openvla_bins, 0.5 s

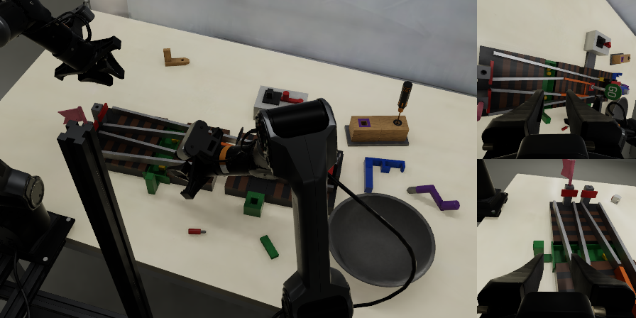R -125 8 1113, -80 4 60, 35 -78 52, 33. L -254 -170 1103, 56 35 75, 83 -30 -47, 28. Camera 960, 0 -63 -78

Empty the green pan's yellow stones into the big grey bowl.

116 142 136 119 119 119 81 128 128 128 128 128 128 72
